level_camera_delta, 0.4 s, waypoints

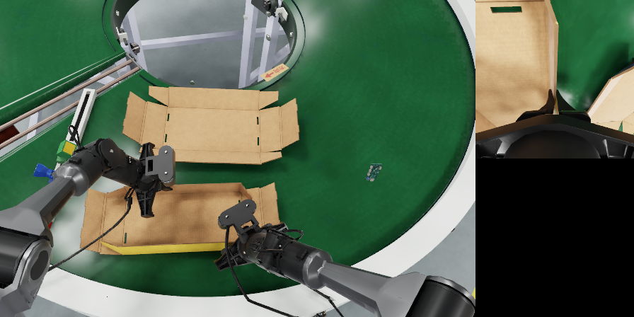R 58 822 239, -19 92 34, -86 1 -51, 71. L -122 810 367, 46 87 14, -7 -12 99, 2. Camera 850, 5 88 48, 100 -5 0

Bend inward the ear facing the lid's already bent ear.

R502500497511503498499 L502514478492509503498
